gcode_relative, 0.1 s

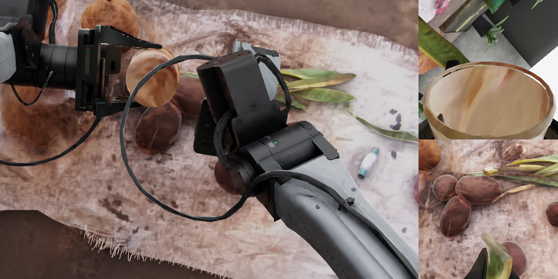R 328 -23 184, 66 23 -71, 11 -97 -20, 6. L 353 87 221, 12 -99 -7, 74 4 67, 68. Camera -100 -69 841, 51 9 -86, 17 -99 0

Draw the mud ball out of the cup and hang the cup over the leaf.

T1 G91 G1 X-0.1 Y0.3 Z0.0 A0.0 B0.0 C0.0 S0.0
T2 G91 G1 X-4.7 Y-2.5 Z9.4 A-1.2 B9.2 C-0.2 S65.5
